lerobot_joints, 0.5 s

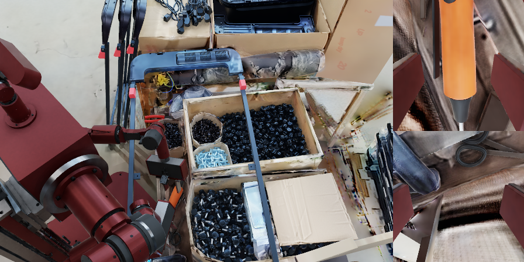R joints 68 -109 -86 -136 -24 99 -141, 146 -318 138, 16 -19 -97, 86 52 5, 66. L joints -92 -130 137 -68 1 87 104, 293 -157 69, -18 -41 -89, -43 85 -31, 52. Camera -24 -636 1367, 38 40 -84, 72 -69 0
{"right_j1.pos": 68.1, "right_j2.pos": -109.0, "right_j3.pos": -85.5, "right_j4.pos": -136.1, "right_j5.pos": -24.3, "right_j6.pos": 98.5, "right_j7.pos": -140.6, "right_grip.pos": 72, "left_j1.pos": -91.8, "left_j2.pos": -130.0, "left_j3.pos": 137.2, "left_j4.pos": -68.1, "left_j5.pos": 1.0, "left_j6.pos": 87.3, "left_j7.pos": 104.0, "left_grip.pos": 57}

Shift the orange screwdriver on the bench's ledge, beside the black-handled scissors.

{"right_j1.pos": 68.1, "right_j2.pos": -109.0, "right_j3.pos": -85.5, "right_j4.pos": -136.1, "right_j5.pos": -24.3, "right_j6.pos": 98.5, "right_j7.pos": -140.6, "right_grip.pos": 76, "left_j1.pos": -91.2, "left_j2.pos": -129.9, "left_j3.pos": 138.4, "left_j4.pos": -86.4, "left_j5.pos": 3.8, "left_j6.pos": 100.9, "left_j7.pos": 99.6, "left_grip.pos": 56}
